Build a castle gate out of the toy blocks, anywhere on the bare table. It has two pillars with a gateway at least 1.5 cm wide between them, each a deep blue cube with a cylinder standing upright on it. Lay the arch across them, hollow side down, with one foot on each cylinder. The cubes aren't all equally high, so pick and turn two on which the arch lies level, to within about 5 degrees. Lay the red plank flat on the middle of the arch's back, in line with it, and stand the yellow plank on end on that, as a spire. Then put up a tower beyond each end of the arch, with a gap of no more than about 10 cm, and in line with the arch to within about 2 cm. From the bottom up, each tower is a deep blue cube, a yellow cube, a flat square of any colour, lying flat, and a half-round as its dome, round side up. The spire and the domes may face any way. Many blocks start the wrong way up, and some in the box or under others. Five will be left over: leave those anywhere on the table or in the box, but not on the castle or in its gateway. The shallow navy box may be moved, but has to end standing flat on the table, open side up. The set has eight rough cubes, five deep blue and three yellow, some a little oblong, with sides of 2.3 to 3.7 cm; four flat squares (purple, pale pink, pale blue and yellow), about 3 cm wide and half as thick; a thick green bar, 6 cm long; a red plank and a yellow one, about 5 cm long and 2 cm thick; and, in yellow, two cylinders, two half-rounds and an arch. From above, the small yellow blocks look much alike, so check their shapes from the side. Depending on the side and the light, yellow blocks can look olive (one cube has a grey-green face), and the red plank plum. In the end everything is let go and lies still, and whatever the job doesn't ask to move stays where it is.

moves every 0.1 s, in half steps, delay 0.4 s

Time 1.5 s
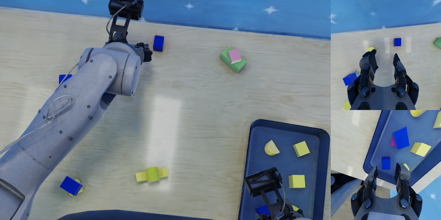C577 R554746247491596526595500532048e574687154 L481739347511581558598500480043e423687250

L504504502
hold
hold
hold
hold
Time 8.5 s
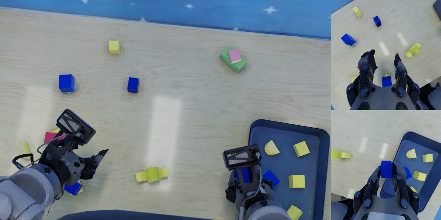C577 R536739272490578561598498519029e572692162 L459730286544570556579500438049e371670201

R404508612478518503490
R403514614468518504490
R405522614458520505490
R415522601458518505490
R424520590460514505490
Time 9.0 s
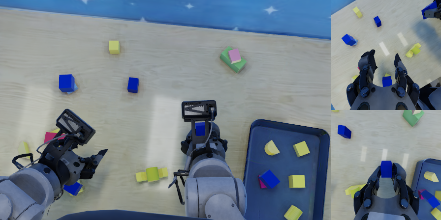C577 R515742296500578562600499502029e548702188 L459730286544570556579501438049e371670201

R447516561470508504490
R466506540482506502490e486432590
R486502520492504503490e503466546
R505496511
R506500503
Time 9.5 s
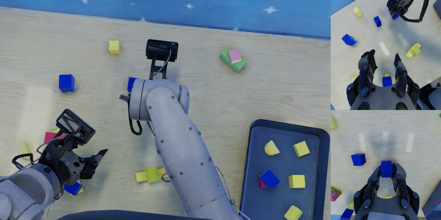C577 R495750319504595532599499488029e526691227 L459730286544570556579501438049e371670201

R504502500
R504502502
R504502502
hold
hold
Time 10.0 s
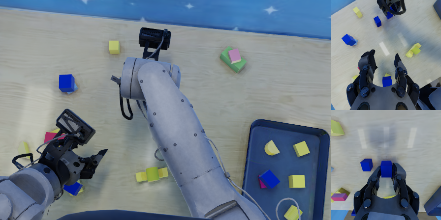C577 R492750323503596526599500487029e524683237 L459730286544570556579501438049e371670201

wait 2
R500508500
R500518500
R498522498
R496518496
R494512499e511496511
R494508499e514496512
R508504503
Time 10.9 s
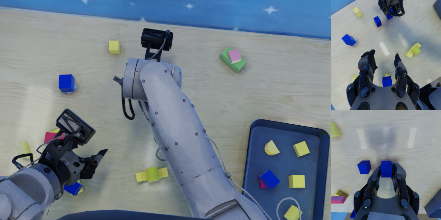C577 R493753323504596526599500486029e524683237 L459730286544570556579501438049e371670201

R504504502
R500502500500500498516
R498500498500500498516
R496500498500500500513
R494500499e509498505
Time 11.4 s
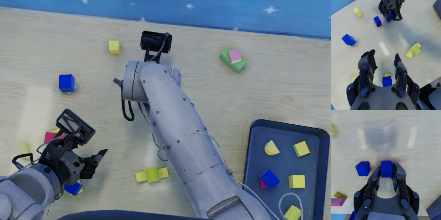C577 R492755323503596526599500486029e526682239 L459730286544570556579501438049e371670201

R496500498e509498505
R509498505
hold
hold
hold
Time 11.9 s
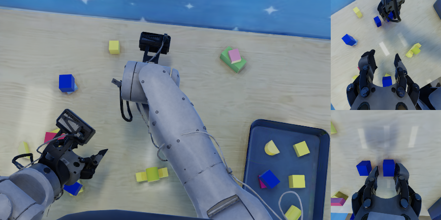C577 R492756322503597526599501486043e526682239 L459730286544570556579501438049e371670201

hold
hold
hold
R500492498
R500482496
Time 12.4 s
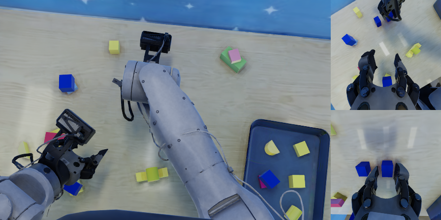C577 R492755323504596526599500486043e527682239 L459730286544570556579501438049e371670201

R501460494502500500500
R503446492504500500500
R524448481524504497500
R547458468538508494500
R577480437553514490500
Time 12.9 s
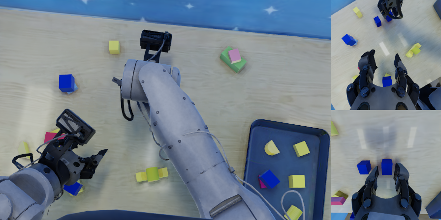C577 R492752322504597526599500485043e529684238 L459730286544570556579501438049e371670201

R598484424567518486500
R608492405560518483500 L508502497496506504500
R613492400554520482500e533530305 L515506492493510509500
R616488404540520483500e513508317 L536514484490522517500
R615498396525524491500 L554522476485532526500
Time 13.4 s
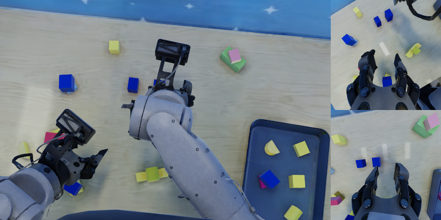C577 R504739317514582556597500476043e541696220 L459730286544570556579501438049e371670201

R618490406511524495505 L569526472480540533500
R618488408500522498505e513472390 L581526470476546539500
R618480412489522505500e503468403 L587526470476550539500
R620484407477524513500 L587526470478550539500
R608480423478522515500 L575526471480544535500
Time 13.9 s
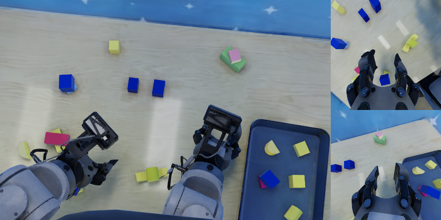C577 R533735295536551578591500458044e551702180 L466735281540583540565505424049e377676211

R593478437478518515500e481480458 L569522474481538530500e572450671
R563482456483512510500e454488469 L541514489491528523500e549440639
R543490469491512509500 L519508504498520516500
R518498484497506506500 L508506501497508508500
R507498495e483498496 L504502498e508488517
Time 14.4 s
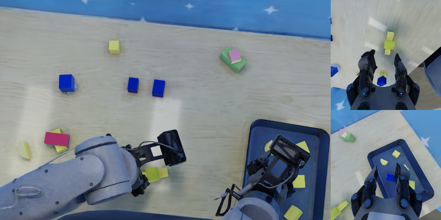C577 R560731274544564563582499443048e555696161 L485743270519598506528501404049e399687237

Re484500498 Le501490512
hold
hold
hold
L500514502
